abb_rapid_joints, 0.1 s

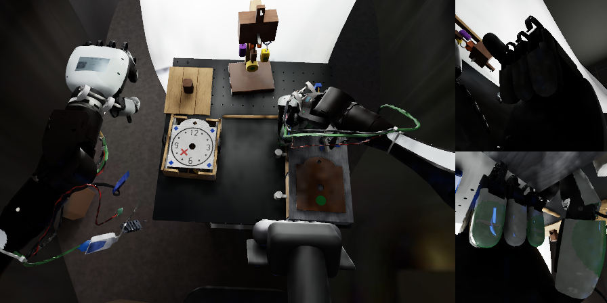R joints -17 -85 81 -26 -42 -5, 445 -41 33, -38 60 -71, -86 6 51, 0, tips 40 83 64, 42 62 71, 23 76 1, 39 72 -12, 53 71 -25. L joints 0 -19 37 -93 -25 155, 444 293 248, 36 -55 -75, 92 10 37, 29, tips 33 -100 75, 36 -49 83, 15 -76 10, 30 -76 -4, 44 -76 -15. Camera 114 81 784, 36 2 -93, 6 -100 0
T_ROB_R: MoveAbsJ [-17.0,-84.6,81.0,-25.6,-41.9,-4.9], vmax, fine, tool0;
T_ROB_R: g_MoveTo 0.0;
T_ROB_R: Set_thumb [40.3,83.4,64.4];
T_ROB_R: Set_index [42.3,61.9,70.7];
T_ROB_R: Set_middle [23.1,75.7,0.5];
T_ROB_R: Set_ring [38.8,72.2,-11.7];
T_ROB_R: Set_little [52.9,71.0,-25.4];
T_ROB_L: MoveAbsJ [0.0,-19.3,37.4,-93.0,-24.8,154.7], vmax, fine, tool0;
T_ROB_L: g_MoveTo 28.6;
T_ROB_L: Set_thumb [33.3,-99.7,75.5];
T_ROB_L: Set_index [36.1,-48.5,82.9];
T_ROB_L: Set_middle [14.8,-76.4,9.9];
T_ROB_L: Set_ring [30.5,-76.2,-3.8];
T_ROB_L: Set_little [43.9,-76.4,-14.8];

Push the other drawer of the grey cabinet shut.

T_ROB_R: MoveAbsJ [-13.1,-83.6,76.0,-29.3,-47.6,-2.1], vmax, fine, tool0;
T_ROB_R: g_MoveTo 13.2;
T_ROB_R: Set_thumb [40.3,84.0,64.6];
T_ROB_R: Set_index [42.4,61.3,71.0];
T_ROB_R: Set_little [53.3,71.1,-24.9];
T_ROB_L: MoveAbsJ [0.6,-19.0,37.4,-92.1,-24.9,153.5], vmax, fine, tool0;
T_ROB_L: g_MoveTo 33.3;
T_ROB_L: Set_thumb [33.4,-98.8,75.3];
T_ROB_L: Set_index [36.1,-48.9,82.8];
